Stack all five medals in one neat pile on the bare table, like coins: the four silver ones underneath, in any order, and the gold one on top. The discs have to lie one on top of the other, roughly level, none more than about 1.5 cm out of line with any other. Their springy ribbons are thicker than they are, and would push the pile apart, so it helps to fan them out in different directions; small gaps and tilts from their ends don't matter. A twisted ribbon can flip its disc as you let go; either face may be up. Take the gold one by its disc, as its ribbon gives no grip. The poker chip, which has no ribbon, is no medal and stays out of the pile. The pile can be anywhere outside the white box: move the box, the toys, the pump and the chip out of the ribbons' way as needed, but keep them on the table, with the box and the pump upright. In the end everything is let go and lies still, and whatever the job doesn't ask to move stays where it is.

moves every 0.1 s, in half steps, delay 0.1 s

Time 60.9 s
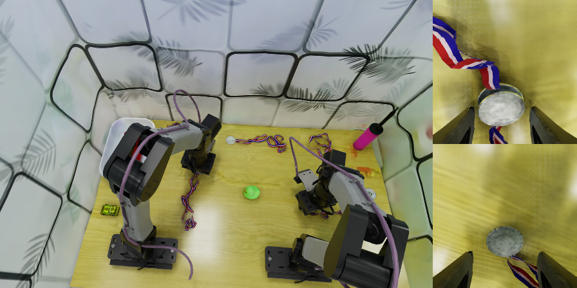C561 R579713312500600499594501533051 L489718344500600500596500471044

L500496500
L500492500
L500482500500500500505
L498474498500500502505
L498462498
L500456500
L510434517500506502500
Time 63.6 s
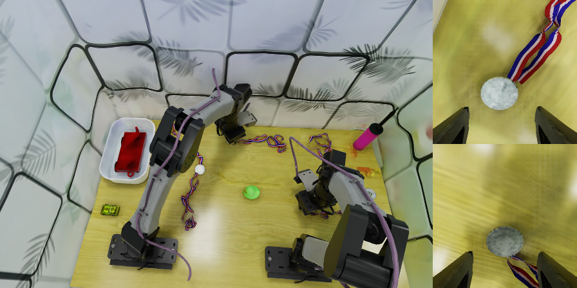C561 R579713312500600499594501533051 L517714375509599504551499414053

L505492505
L503492506
L500496504
L500496502
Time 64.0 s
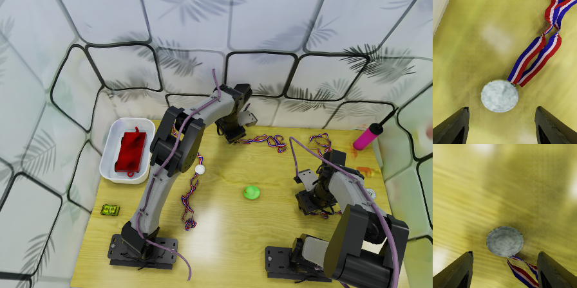C561 R579713312500600499594501533051 L518713376510599505551499414053

L500496502
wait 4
L496514500500496500500
L494528503
L494534501
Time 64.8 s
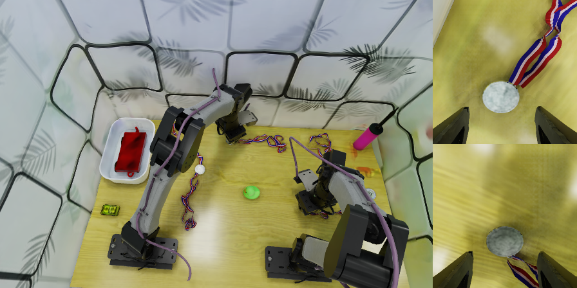C561 R579713312500600499594501533051 L518713377511599507551500414053

L493540495
L493538491
L495536491
L495532489
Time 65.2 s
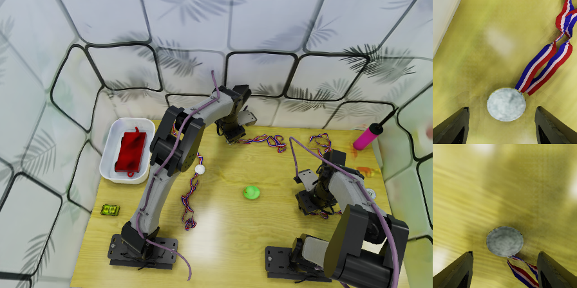C561 R579713312500600499594501533051 L518715378511599508552501414053

L495528489
L493526489496498502500
L492524487494498503500
L492524487495498505500
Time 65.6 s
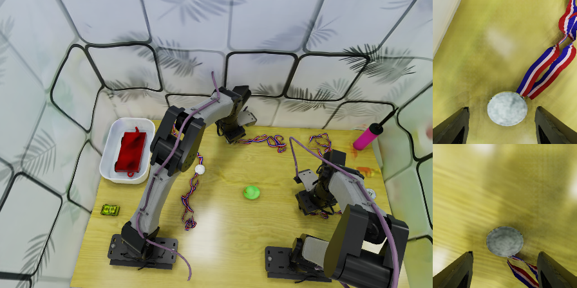C561 R579713312500600499594501533051 L518716378512599508552501414053

L492522487494498503500
L495520489494498503500
L495514491
L500506496
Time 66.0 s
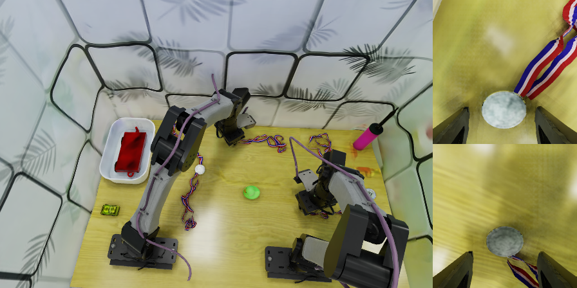C561 R579713312500600499594501533051 L517719376510599506552500415053

hold
hold
L500502498500500500487
L500502498500500500487
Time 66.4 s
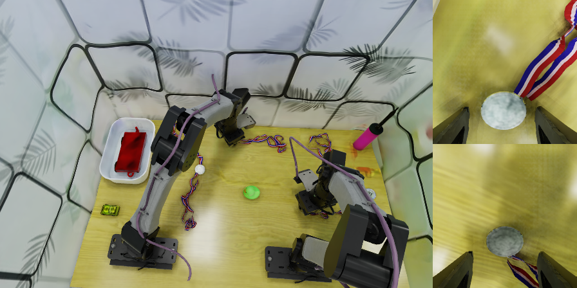C561 R579713312500600499594501533051 L517719377511599506552500415047

L500502496500500500482
L499502494498500500489
L499500492498500500494
L499500492498500500495
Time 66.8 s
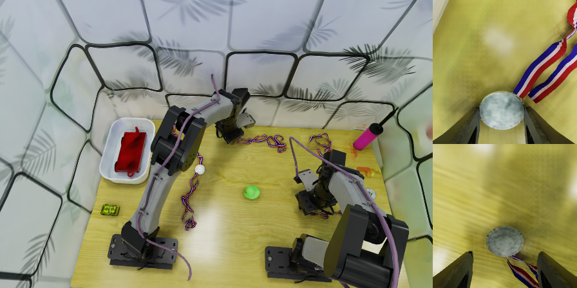C561 R579713312500600499594501533051 L517719377511599507553501415035

L495484489498496500495
L488468487498494500505
L458444471498468500500
L431420458498446500500
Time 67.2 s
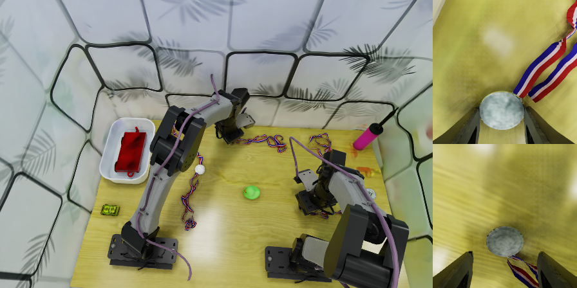C561 R579713312500600499594501533051 L516719375510599506556499417035

L413410460502420500500
L414408484510402499500
L422422489514390500500
L427438482512386503500
